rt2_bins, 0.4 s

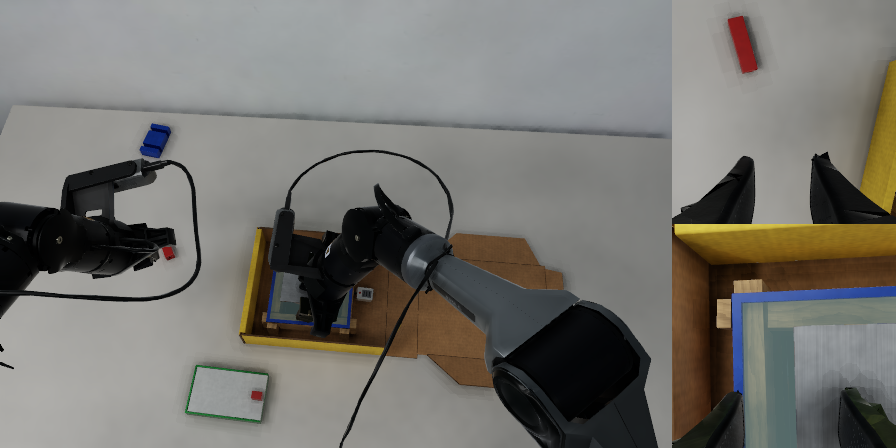R 280 27 58, -6 38 -92, 100 -3 -8, 40. L 295 236 159, 35 -11 -93, 21 -96 19, 24. Camera 14 -31 821, 45 3 -89, 6 -100 0

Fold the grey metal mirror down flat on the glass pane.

0 127 127 126 128 128 128 152 128 128 128 128 128 128 193
